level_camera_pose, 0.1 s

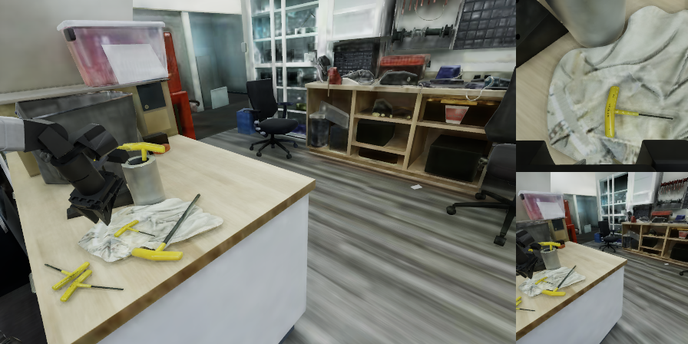R -423 357 511, -5 91 42, 97 13 -18, 30. Camera 442, -3 44 90, 100 7 0
R394589378495591542597513482030

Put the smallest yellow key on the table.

R394589379496591542597513481030
